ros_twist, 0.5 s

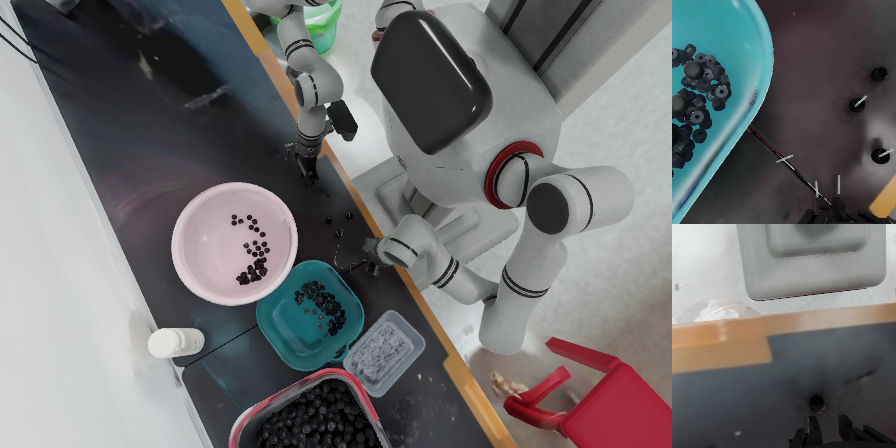R 220 -153 38, 18 8 -98, 7 99 9, 22. L 180 111 26, 3 -13 -99, -73 -68 7, 7. Camera 346 219 1046, -13 -22 -97, -86 50 0

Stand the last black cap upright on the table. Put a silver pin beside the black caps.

right_twist: {linear: {x: 0.001, y: -0.008, z: -0.001}, angular: {x: -0.16, y: -0.05, z: 0.16}}
right_gripper: {position: 0.021}
left_twist: {linear: {x: 0.002, y: 0.010, z: 0.000}, angular: {x: 0.15, y: 0.00, z: 0.14}}
left_gripper: {position: 0.006}
